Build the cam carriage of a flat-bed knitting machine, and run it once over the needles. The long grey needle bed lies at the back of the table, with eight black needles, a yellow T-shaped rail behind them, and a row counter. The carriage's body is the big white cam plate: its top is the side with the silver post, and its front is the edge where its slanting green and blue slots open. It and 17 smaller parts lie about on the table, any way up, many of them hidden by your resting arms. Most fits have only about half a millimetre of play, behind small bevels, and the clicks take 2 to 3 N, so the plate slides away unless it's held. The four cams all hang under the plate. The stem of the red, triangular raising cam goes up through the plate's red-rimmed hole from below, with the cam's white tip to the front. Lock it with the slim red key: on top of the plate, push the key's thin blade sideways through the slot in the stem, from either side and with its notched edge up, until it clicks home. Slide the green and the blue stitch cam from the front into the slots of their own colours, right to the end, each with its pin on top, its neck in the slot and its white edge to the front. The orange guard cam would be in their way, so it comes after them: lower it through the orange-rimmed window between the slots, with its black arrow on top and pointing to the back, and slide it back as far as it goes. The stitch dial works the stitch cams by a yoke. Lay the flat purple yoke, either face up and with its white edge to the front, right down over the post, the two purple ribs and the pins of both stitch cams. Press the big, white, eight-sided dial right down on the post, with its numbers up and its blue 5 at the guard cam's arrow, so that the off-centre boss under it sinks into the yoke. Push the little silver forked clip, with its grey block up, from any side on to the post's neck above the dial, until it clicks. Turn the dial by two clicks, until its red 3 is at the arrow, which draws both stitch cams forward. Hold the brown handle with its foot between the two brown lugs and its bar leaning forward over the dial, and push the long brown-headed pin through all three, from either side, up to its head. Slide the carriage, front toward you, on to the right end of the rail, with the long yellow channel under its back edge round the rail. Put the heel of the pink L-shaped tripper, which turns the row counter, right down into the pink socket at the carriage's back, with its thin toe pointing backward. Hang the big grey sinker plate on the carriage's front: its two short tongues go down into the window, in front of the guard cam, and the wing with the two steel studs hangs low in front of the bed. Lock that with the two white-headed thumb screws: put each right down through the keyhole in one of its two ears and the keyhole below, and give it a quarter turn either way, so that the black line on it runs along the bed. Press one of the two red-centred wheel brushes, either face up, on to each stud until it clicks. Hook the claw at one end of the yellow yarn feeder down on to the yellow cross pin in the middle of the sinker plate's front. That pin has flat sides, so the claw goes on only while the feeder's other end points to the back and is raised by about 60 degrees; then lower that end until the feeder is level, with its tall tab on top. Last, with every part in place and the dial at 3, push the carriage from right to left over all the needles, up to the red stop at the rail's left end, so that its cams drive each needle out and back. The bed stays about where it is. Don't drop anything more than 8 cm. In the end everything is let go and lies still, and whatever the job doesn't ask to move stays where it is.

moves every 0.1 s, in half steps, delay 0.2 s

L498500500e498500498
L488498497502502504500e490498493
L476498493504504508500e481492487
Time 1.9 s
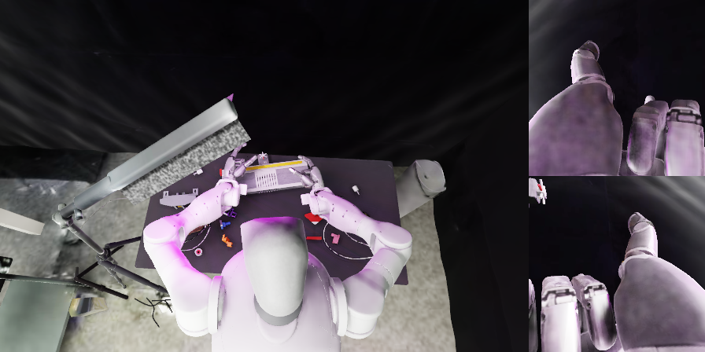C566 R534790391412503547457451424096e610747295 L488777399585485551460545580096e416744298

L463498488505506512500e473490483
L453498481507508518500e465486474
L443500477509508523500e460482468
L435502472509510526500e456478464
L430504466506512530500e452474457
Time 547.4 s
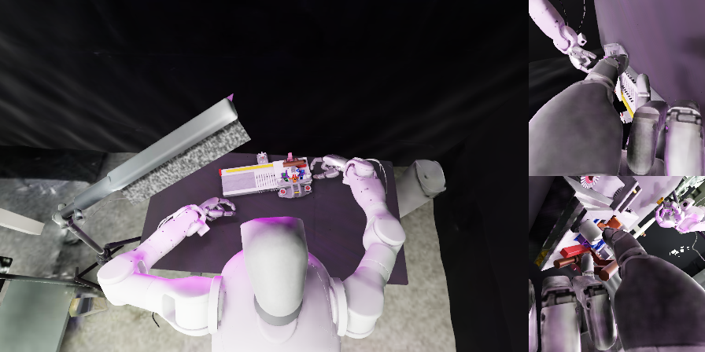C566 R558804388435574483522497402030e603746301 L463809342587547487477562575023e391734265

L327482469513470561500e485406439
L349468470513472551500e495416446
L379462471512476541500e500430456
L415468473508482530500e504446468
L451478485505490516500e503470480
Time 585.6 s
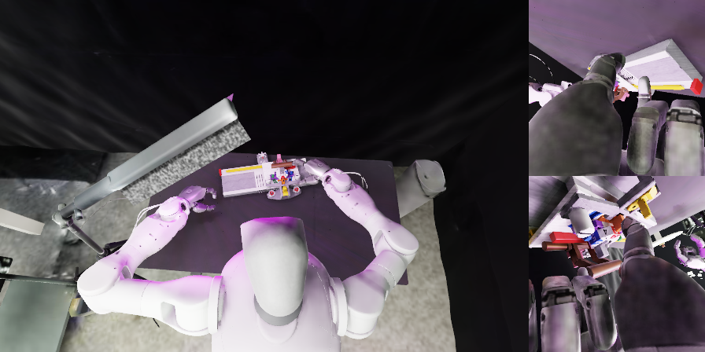C566 R538802385447584512515523404078e612746293 L447796350549587500495503600032e387722260

R474502493
R472502495
R472502493
R474502493
R472502495
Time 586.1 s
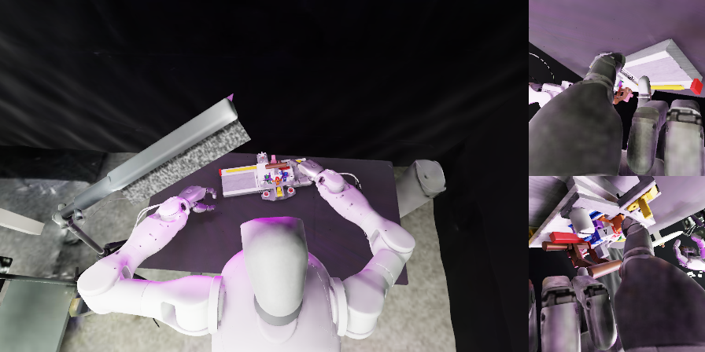C566 R532802384447584512515523404078e610747295 L447796350549587500495503600032e387722260

R474502495
R472502493
R470502492
R474502493
R474500495
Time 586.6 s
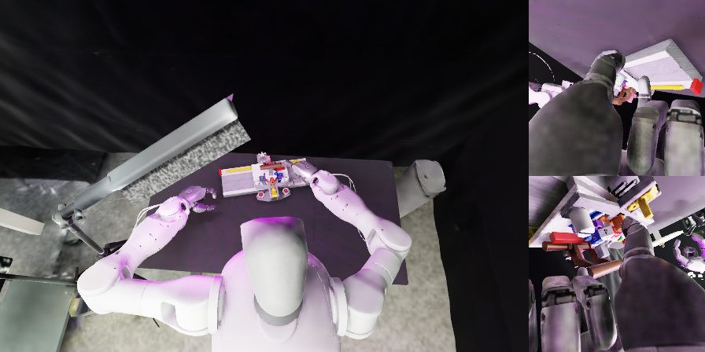C566 R525802383447584512515523404078e608748296 L447796350549587500495503600032e387722260

R470502494
R472502493
R474502493
R472502493
R474502493
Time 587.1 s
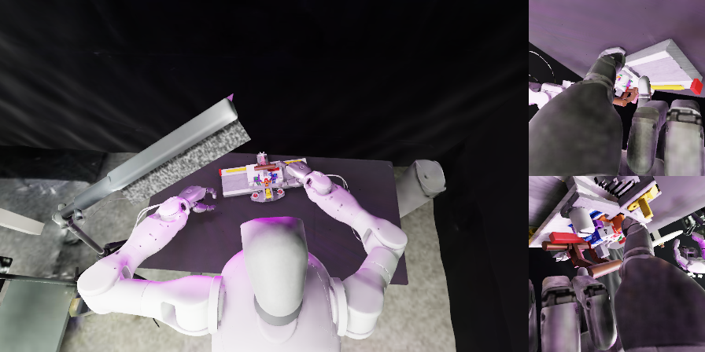C566 R519802382447584512515523404078e605749297 L447796350549587500495503600032e387722260

R474502493
R470502492
R472502493
R474500495
R472502495
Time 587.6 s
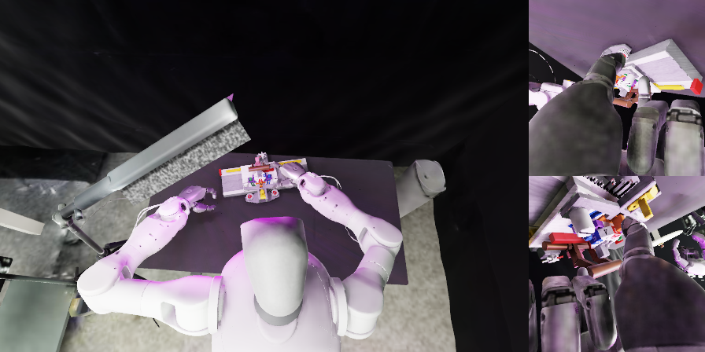C566 R512802381447584512515523404078e602750299 L447796350549587500495503600032e387722260

R474502493
R474502493
R472502495
R474502495
R474500493
